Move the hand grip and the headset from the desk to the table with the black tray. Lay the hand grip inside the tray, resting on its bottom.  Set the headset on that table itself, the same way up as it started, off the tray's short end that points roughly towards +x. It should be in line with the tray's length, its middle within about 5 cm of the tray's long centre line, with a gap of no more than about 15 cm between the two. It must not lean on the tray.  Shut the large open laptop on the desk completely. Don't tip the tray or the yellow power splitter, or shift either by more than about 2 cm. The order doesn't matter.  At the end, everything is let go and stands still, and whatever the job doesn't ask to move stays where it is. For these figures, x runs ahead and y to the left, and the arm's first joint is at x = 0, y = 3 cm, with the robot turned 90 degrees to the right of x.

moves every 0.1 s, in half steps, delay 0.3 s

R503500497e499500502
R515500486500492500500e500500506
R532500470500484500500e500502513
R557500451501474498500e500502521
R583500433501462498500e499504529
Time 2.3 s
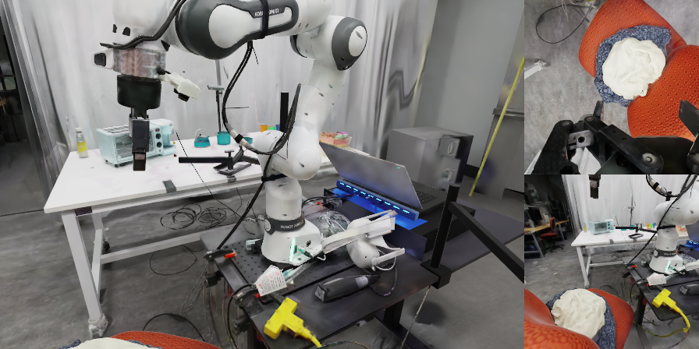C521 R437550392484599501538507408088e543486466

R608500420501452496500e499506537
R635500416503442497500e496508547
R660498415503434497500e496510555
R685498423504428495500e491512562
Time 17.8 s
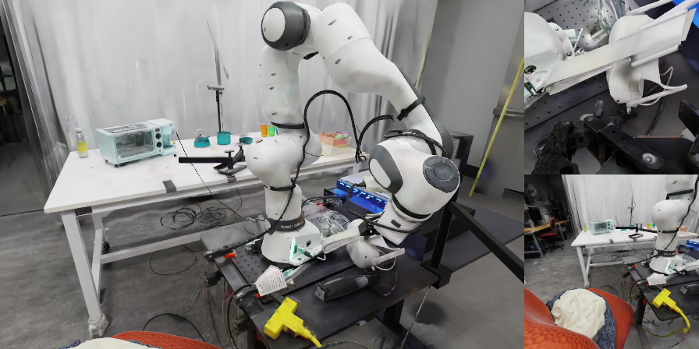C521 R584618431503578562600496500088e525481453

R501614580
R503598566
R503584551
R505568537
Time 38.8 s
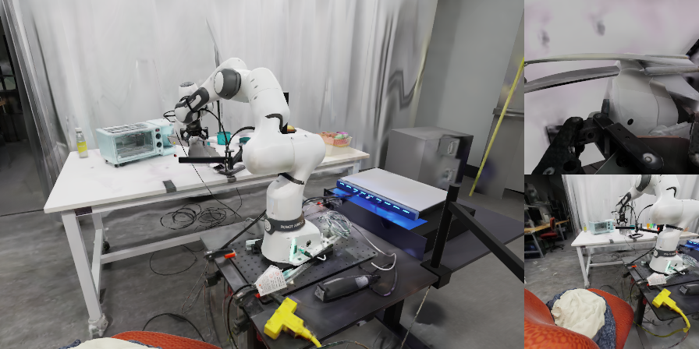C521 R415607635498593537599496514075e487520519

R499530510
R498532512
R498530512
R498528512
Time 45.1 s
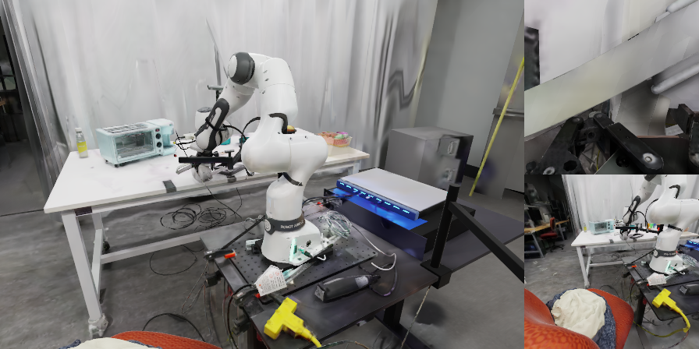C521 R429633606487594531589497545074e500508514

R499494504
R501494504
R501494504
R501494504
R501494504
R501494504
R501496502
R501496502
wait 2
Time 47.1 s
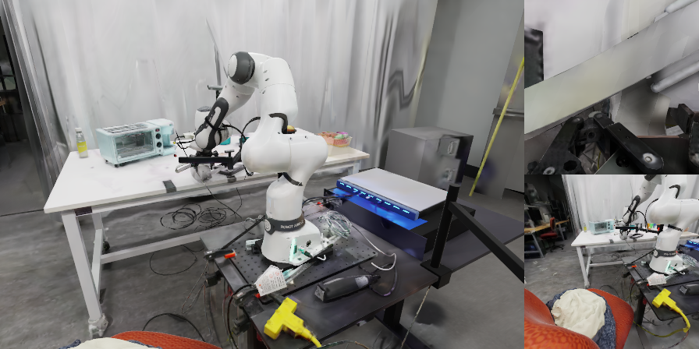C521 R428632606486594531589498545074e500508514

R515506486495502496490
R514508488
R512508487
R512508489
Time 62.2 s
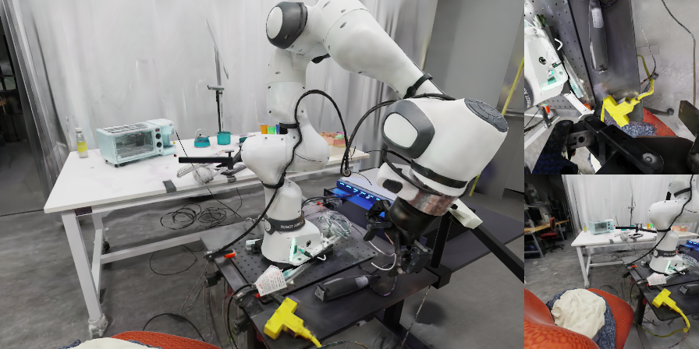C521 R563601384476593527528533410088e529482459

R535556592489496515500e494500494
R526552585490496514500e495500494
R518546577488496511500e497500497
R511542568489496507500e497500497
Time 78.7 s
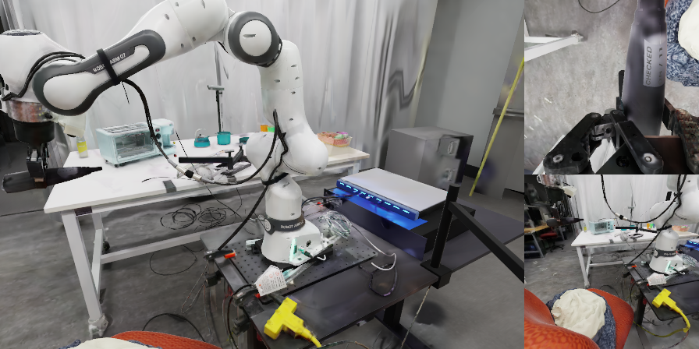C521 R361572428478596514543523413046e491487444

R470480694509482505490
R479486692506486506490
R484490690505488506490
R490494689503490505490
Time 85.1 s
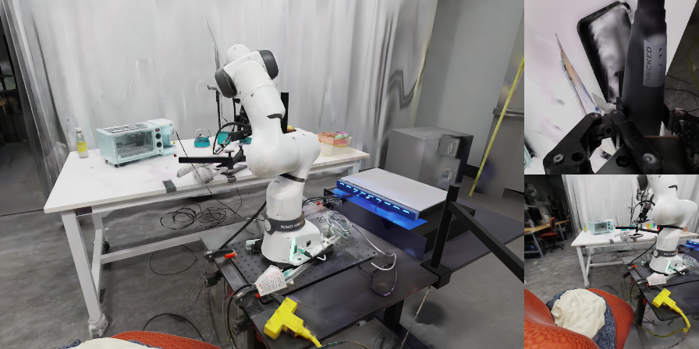C521 R474595640474595518557530424046e488510512

R483532520499498502490
R465568539496498505490
R450600560495496509490
R437632583495496511490
R430654600495494511490
R438654594495494509490
R446646582495494509490
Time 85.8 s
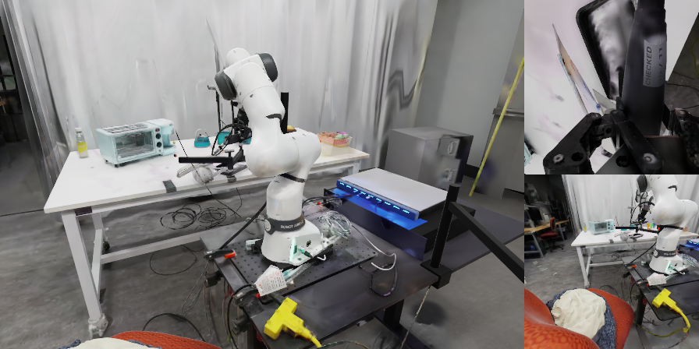C521 R467604642469594515557531424046e488517516

R462632557496498507490
R473620540496500505490
R480598523
R483582514
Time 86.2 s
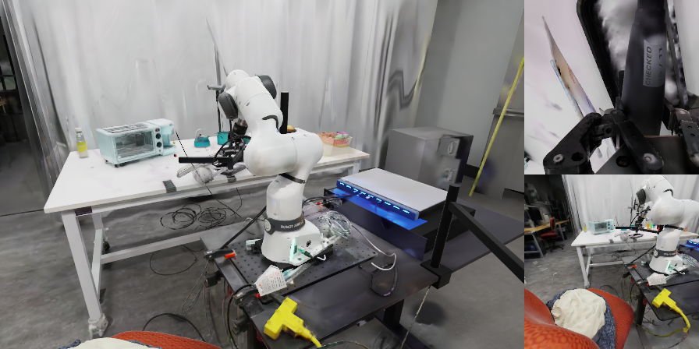C521 R459624651466593512559531425046e488533526

R485566514
R488558513
R493552517
R495550517
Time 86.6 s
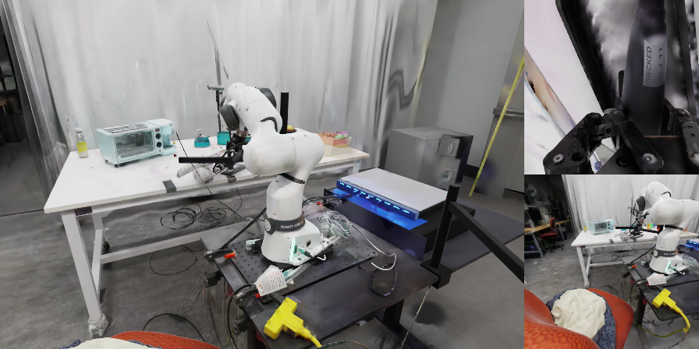C521 R457635651465593510559530425046e489542530

R499542518
R499532518
R500524521
R500520521
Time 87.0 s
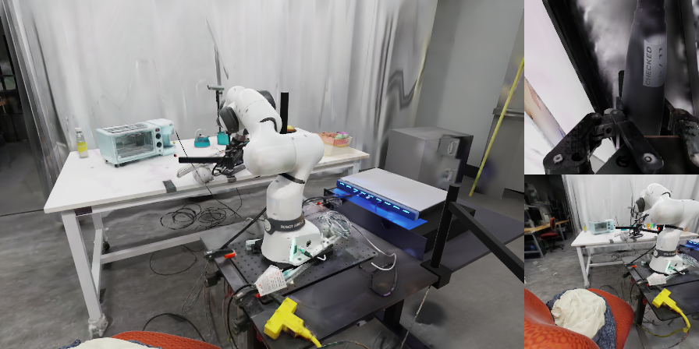C521 R456641650465593510559530425046e488544530

R500518521
R500520521
R500518519
R500514515
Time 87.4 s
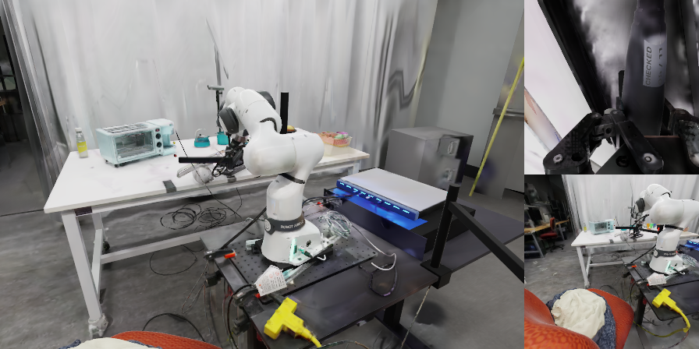C521 R456642650465593510558530424046e488545530

R497506510
R496500505
hold
hold
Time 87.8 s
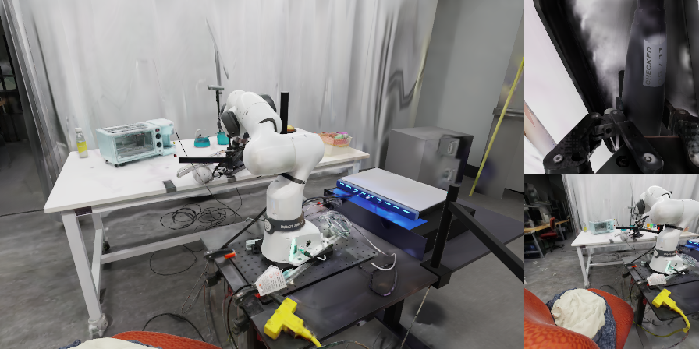C521 R456644652464593511557531424046e489548531

hold
R501498496
R501498496
R501498496
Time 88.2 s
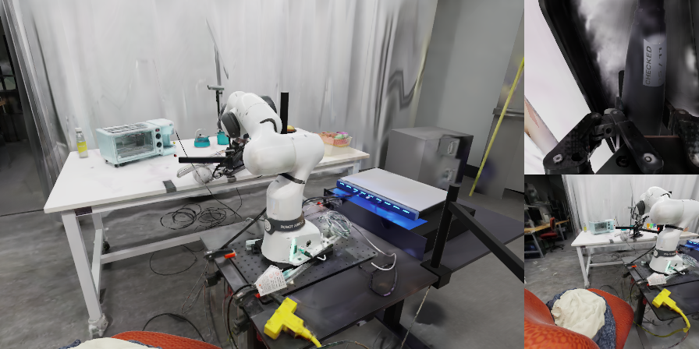C521 R456644653464593512558532425046e489549531

R501498496
R501498496
R501498496
R501498496
R501498496
R501500496
R501500496
R501498496
R501498496
R501500496500500500520
R501500496500500500520
R501500496500500500520
R501500496500500500514
R499500498500498500505
hold
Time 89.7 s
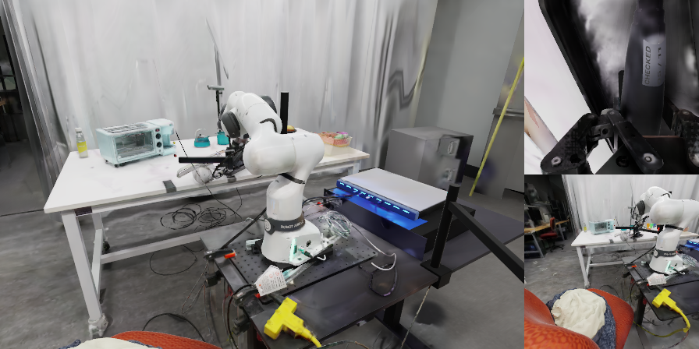C521 R456644653464593512557532425056e489549531

hold
hold
hold
hold
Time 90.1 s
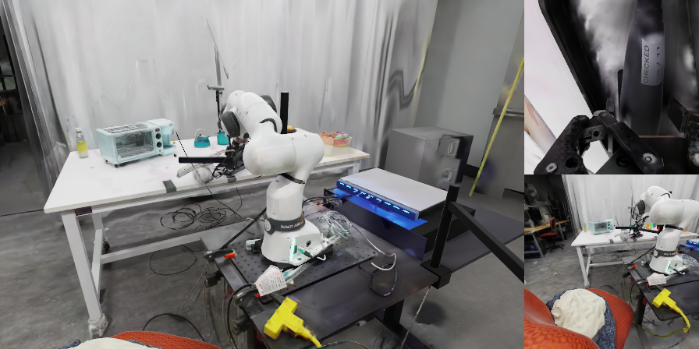C521 R456644653464593512558532425066e489548531

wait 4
R507484498
R514466496
R521440492
R529422488499500498500
R527398479500500492500
R526382470500498487500
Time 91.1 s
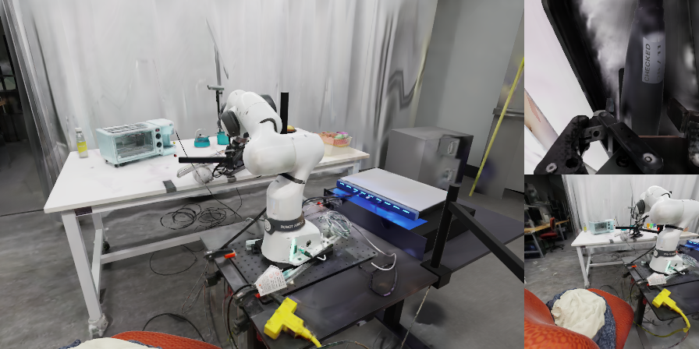C521 R456641653463592512558533425066e489545531

R517358457500498481500
R512338447499498477500
R510342447499500477500
R510352447499502477500
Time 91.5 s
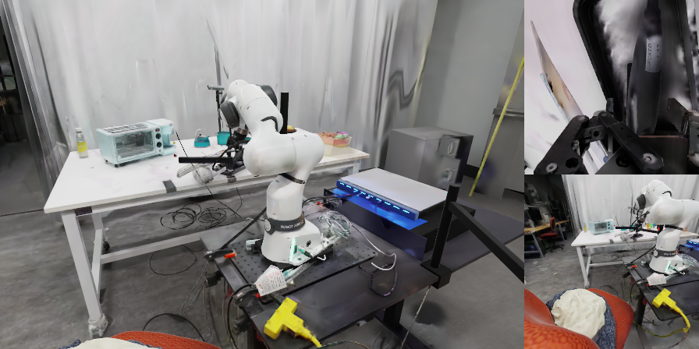C521 R459625653466593516560534427066e489535527

R514388454497504482500
R518420462496506484500
R520460470495506490500
R519486479494506492500
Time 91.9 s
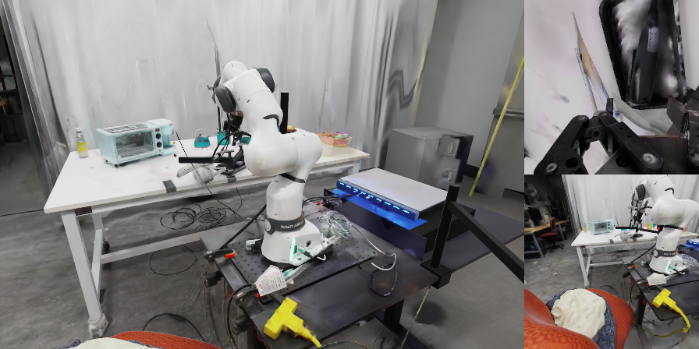C521 R458602649475595518565530430066e486522520

R517500484494508494500
R516502488494506494500
R513500491494506494500
R511496493495506494500
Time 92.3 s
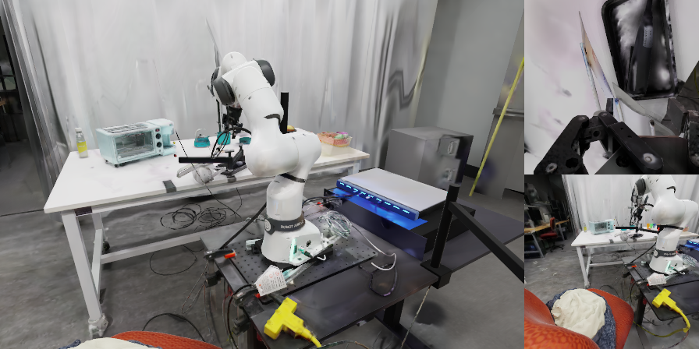C521 R458597646477596518566529430066e486517516

R507494496495506494500
R503494497497504497500
R500496500
R499496504
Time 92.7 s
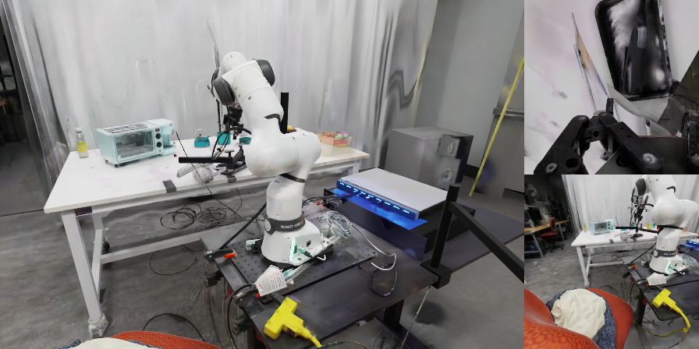C521 R460597645479596517565527429066e486517516

R501498504
R500500506
R501502504
R501502504
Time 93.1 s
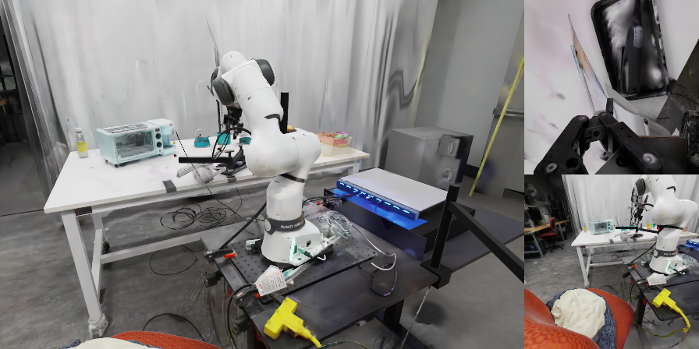C521 R460596644480597516564525428066e486517516

R501504504
R501504504
R501504504
R501504504
R501504504
R499504504
R497502503
R498502501
hold
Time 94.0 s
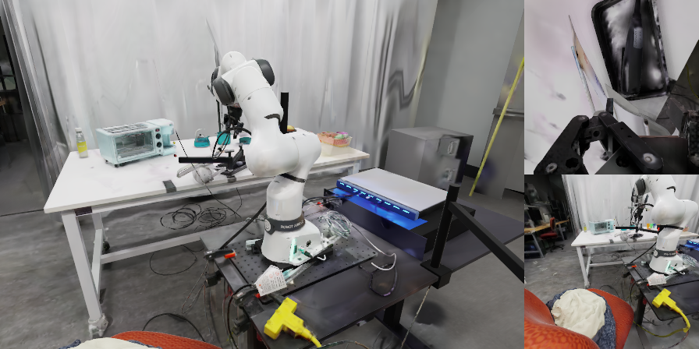C521 R460596645480597516564525428066e486517516

hold
hold
hold
hold
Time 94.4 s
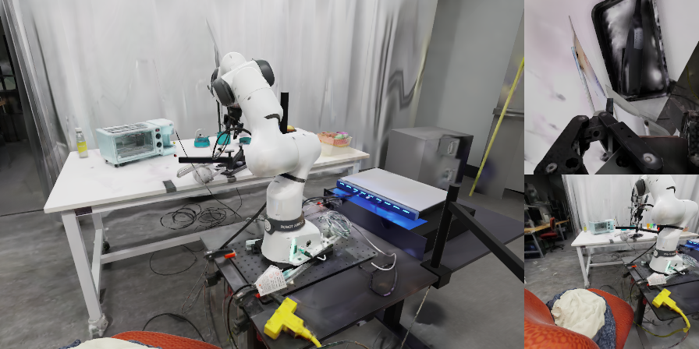C521 R460597645480597516564525428066e486517516

hold
hold
hold
hold
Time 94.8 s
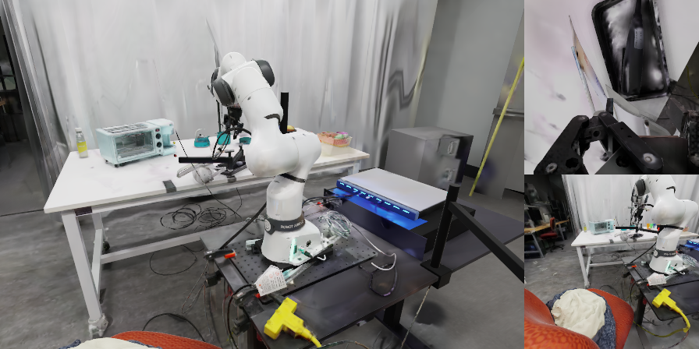C521 R460597645480597516564525428066e486517516

hold
hold
hold
hold
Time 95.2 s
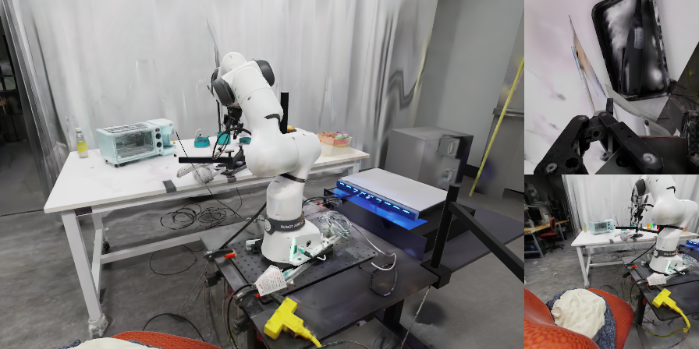C521 R460597645480597516564525428066e486517516

hold
hold
hold
hold
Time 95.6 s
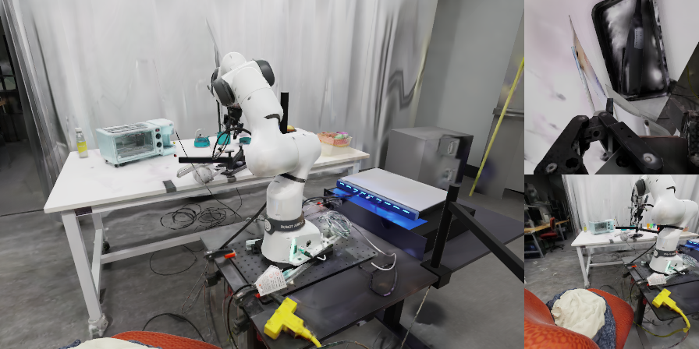C521 R460597645480597516564525428066e486517516

done
